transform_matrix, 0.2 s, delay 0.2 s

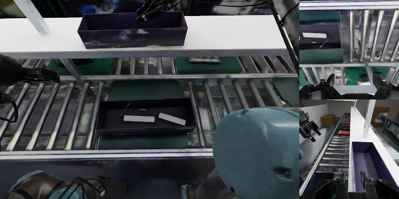R 601 48 499, 0 80 -60, 100 3 4, 40. L 369 363 425, 48 1 -88, 0 100 1, 88. Camera 90 15 767, 50 0 -87, -1 -100 -1
right matrix: -0.051 0.999 0.003 0.601 0.596 0.028 0.803 0.048 0.801 0.043 -0.597 0.499; gripper: 0.040
left matrix: -0.878 0.000 0.479 0.369 0.005 1.000 0.011 0.363 -0.479 0.012 -0.878 0.425; gripper: 0.088

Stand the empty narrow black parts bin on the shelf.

right matrix: -0.052 0.999 0.003 0.593 0.595 0.028 0.803 0.037 0.802 0.044 -0.596 0.516
left matrix: -0.878 0.000 0.479 0.369 0.005 1.000 0.011 0.363 -0.479 0.012 -0.878 0.424
